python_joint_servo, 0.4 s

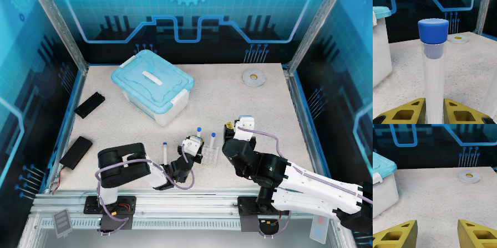R joints 65 46 41 -29 62 30, 223 -171 269, 97 -1 -25, 0 -100 1, 34. L joints -72 110 33 67 -48 -7, 245 -43 118, 91 -39 -10, -40 -92 -1, 13. Camera -169 0 953, 50 0 -87, 0 -100 0
right.servo_j([1.143, 0.807, 0.724, -0.498, 1.088, 0.519])
right.gripper.move(0.034)
left.servo_j([-1.257, 1.916, 0.574, 1.176, -0.839, -0.119])
left.gripper.move(0.013)

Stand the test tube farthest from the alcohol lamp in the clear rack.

left.servo_j([-1.254, 1.972, 0.569, 1.240, -0.837, -0.119])
left.gripper.move(0.000)
